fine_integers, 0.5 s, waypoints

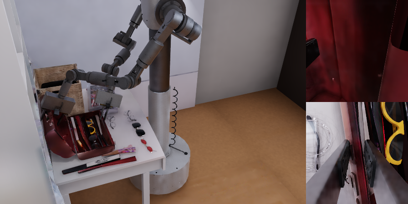R 417 118 61, 39 35 -85, 91 -6 40, 17. L 730 253 197, 51 4 -86, 86 8 51, 94. Base. Camera 547 1781 1303, -22 -79 -56, -96 27 0
41745,11769,6059,20928,21315,8502,1720,72961,25321,19691,18378,20105,5452,9400,0,0,0

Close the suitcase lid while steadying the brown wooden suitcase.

41813,11816,6059,20952,21303,8566,648,72961,25321,19491,18389,20129,5496,9376,1,0,4
